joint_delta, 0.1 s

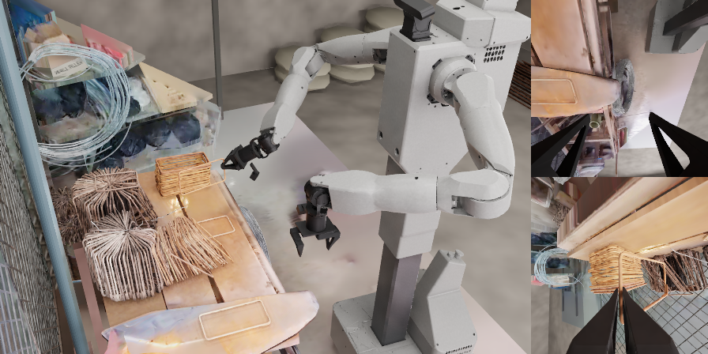R joints -58 -53 90 97 77 -17 63, 669 -299 114, 75 -35 -56, 49 86 12, 6. L joints 70 66 -84 -100 -4 34 77, 553 345 194, 0 0 -100, -100 0 0, 88. Torso joints -39. Base. Camera 1083 1523 1333, -25 -79 -56, -95 31 0

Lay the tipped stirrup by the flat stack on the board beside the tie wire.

R500504494493489496500494 L500500500500500500500501 B500500500
